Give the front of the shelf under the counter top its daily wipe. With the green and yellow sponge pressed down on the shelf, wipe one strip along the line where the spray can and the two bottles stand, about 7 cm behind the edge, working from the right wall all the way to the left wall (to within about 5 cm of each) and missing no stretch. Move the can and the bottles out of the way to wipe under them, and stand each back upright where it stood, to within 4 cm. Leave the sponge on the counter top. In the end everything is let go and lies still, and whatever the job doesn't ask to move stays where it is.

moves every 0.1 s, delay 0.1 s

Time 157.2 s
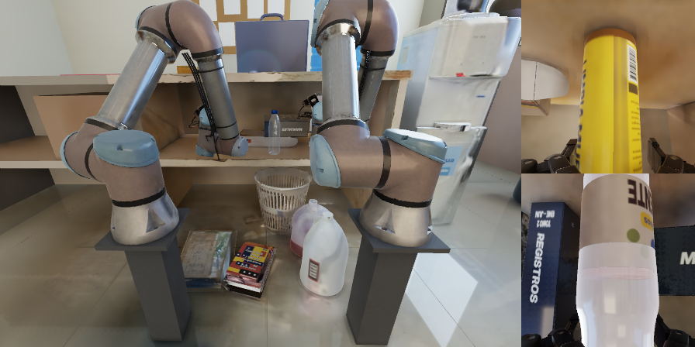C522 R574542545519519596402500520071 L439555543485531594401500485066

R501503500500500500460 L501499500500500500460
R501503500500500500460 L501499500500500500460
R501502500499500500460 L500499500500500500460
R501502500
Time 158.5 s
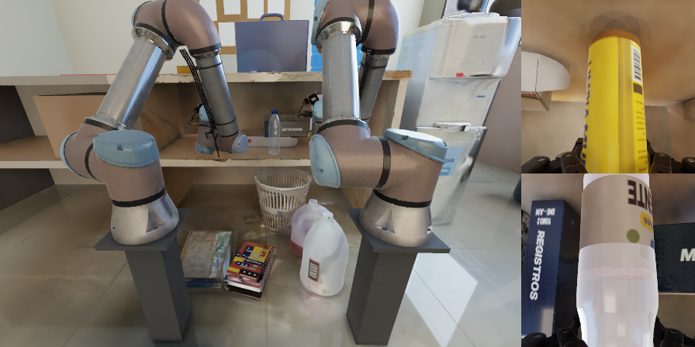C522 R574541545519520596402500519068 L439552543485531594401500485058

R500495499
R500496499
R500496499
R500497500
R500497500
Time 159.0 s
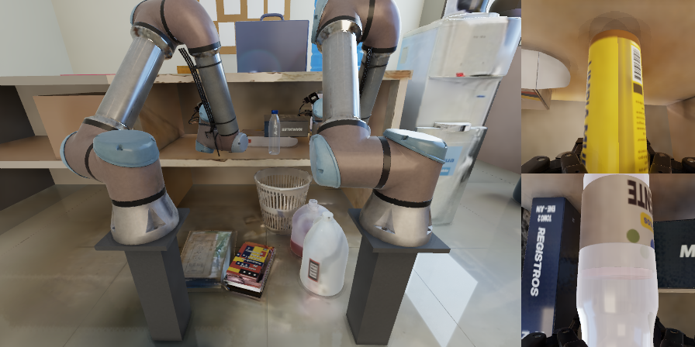C522 R574540545519520596402500519068 L439551543485531594401500485058

hold
hold
hold
hold
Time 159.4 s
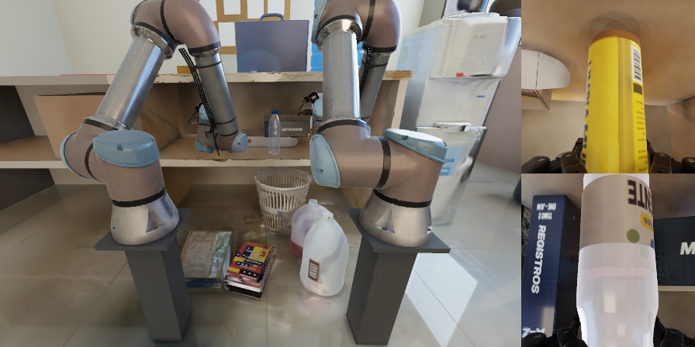C522 R574539545519519596402500520068 L439552543485531594401500485058

hold
R498501495 L504500495
R496501490 L508500491
R493501485 L512500487
R492500481 L514499484
R491500480 L516498483
R491500479 L516498482
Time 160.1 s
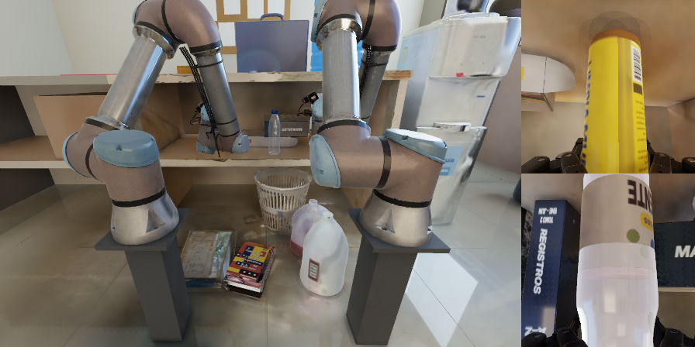C522 R573539542519520596402501519068 L441552540486532594401500485058

R491500479 L517498482
R491499479 L517499482
R491499479 L517499482
R491499479 L517499482
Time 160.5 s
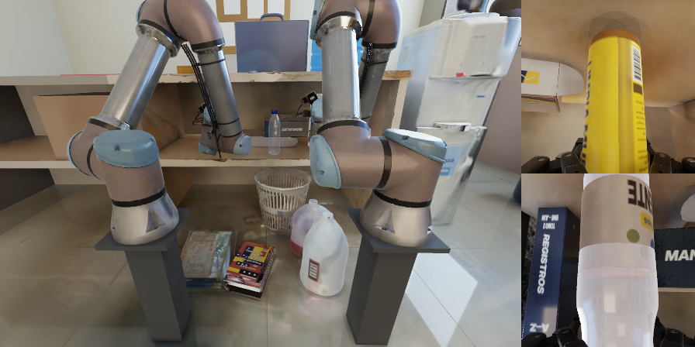C522 R570539537519520596402501519068 L445552536486532594401500485058

R491500478 L517499482
R491500478 L516499482
R491500478 L516499482
R491500478 L516499481
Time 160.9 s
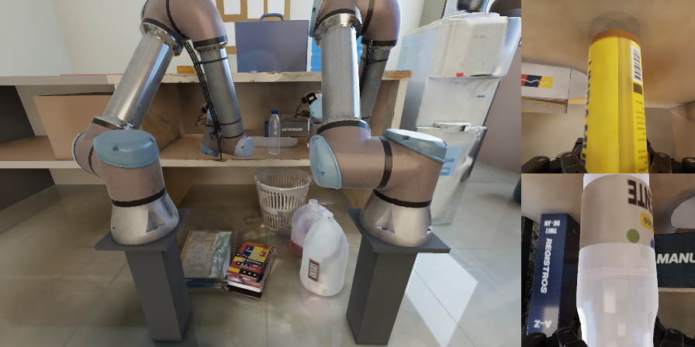C522 R568539532519520596402501519068 L449552532486532594401500485058

R491500479 L517499481
R491499479 L517499482
R493499484 L513499486
R493499485 L512499487
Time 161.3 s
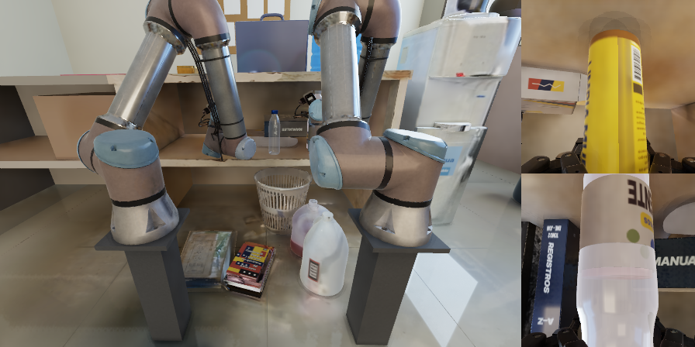C522 R566539527519520596402501519068 L453552527486531594401500485058

R493500485 L511499488
R493500485 L511499488
R494500485 L511499488
R494500486 L510499488
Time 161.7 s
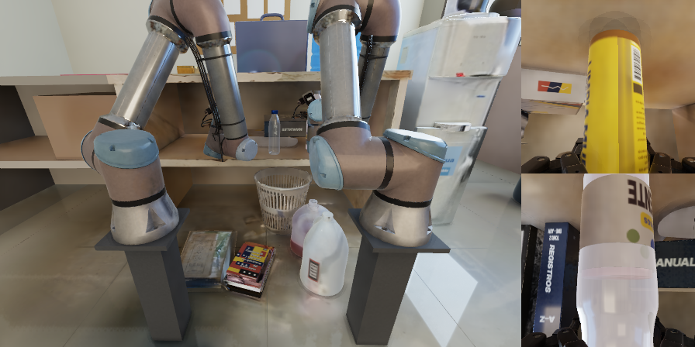C522 R565539524519520596402501519068 L456552524486531594401500485058

R495500487 L510499489
R495500488 L509499490
R496500489 L508500491
R496500491 L507500493
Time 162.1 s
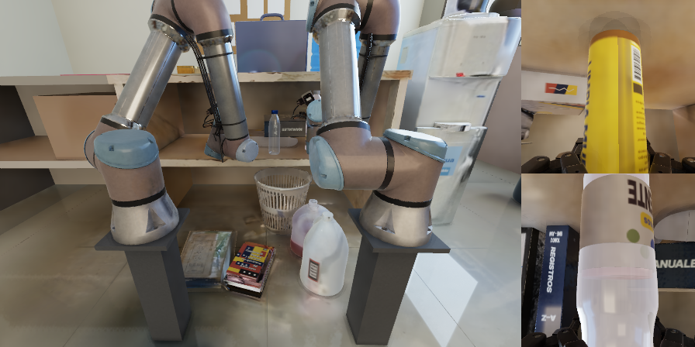C522 R564539521519520596402501519068 L458552522486531594401500485058

R497501493 L506501493
R497502494 L505501494
R498503495 L505502495
R498504495 L504502495
